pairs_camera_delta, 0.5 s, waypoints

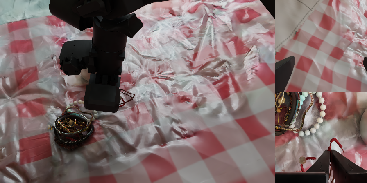R -72 -8 532, -17 55 82, 4 -83 56, 1. L -371 120 124, -51 -6 86, 76 -50 41, 86. Camera 465, 0 -63 -78

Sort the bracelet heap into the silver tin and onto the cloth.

R: position x=+83 y=+7 z=+15 rotation rx=+0.0 ry=+4.3 rz=+5.1 grip=-1 | L: position x=+0 y=+0 z=+0
